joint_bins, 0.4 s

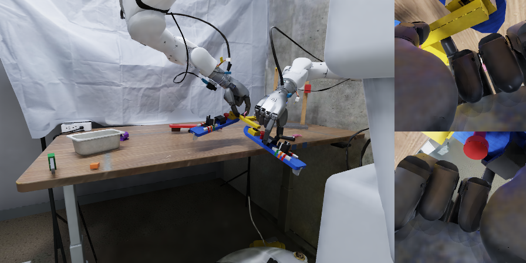R joints -33 -52 -47 -120 -70 65 9, 230 -2 53, 25 10 -96, 16 -98 -6, 41, tips -73 -140 220, -72 -192 221, -31 -144 124, -10 -148 122, 4 -150 111. L joints -2 52 73 -100 35 -49 -17, 382 20 122, -7 -4 -100, 34 -94 1, 16, tips -48 148 223, -46 173 224, -23 143 133, -3 147 129, 11 154 117. Camera -321 512 228, 90 -39 -20, -40 -92 0

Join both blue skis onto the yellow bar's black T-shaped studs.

128 128 128 128 128 128 128 0 128 128 128 128 128 128 128 128 128 128 128 128 128 128 128 130 126 128 132 133 127 132 0 128 128 128 128 128 128 128 128 128 128 128 128 128 128 128
